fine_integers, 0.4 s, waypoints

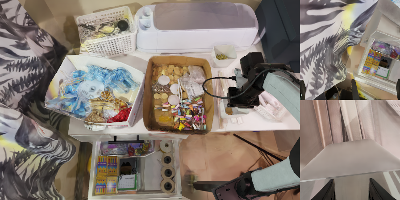R 283 -417 72, 1 -1 -100, -44 -90 0, 37. L 275 361 316, 48 1 -88, 3 -100 0, 98. Camera 147 -10 776, 36 -14 -92, -36 -93 0
28320,-41699,7218,30524,-7166,126,3674,27454,36060,31633,-30411,-466,-7730,9820

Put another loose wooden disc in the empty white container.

27053,-41215,17041,30436,-5282,3121,9078,27451,36060,31642,-30410,-462,-7733,9820
